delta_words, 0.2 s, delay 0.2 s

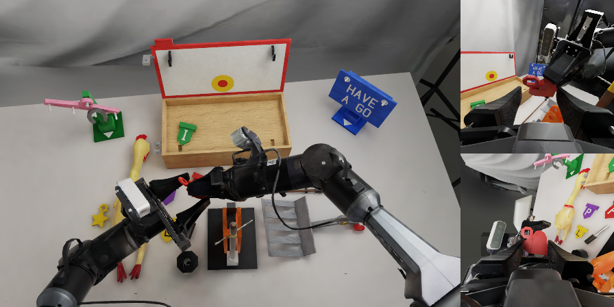R -54 616 221, -92 39 -3, 38 90 22, 41. L -70 635 223, 79 8 61, 61 -16 -77, 61. Camera 899, 0 90 43, 100 0 0

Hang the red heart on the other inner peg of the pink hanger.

R tipaway 0 close 41 L right 2 up 4 away 1 tipaway 1 tipright 1 open 1
